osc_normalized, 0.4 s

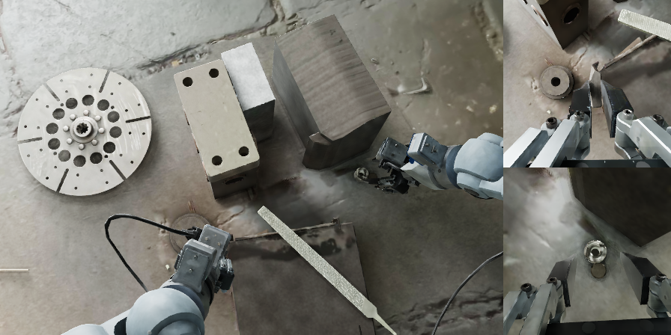R 396 -270 53, 32 38 -87, 76 -65 0, 46. L 307 65 230, 40 -31 -87, -62 -79 0, 11. Camera 141 58 1331, 25 -7 -97, -28 -96 0

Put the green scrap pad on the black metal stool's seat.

[0.000, 0.000, 0.000, 0.000, 0.000, 0.000, 0.08, -0.203, -0.221, 0.015, 0.002, 0.002, -0.145, 1.00]
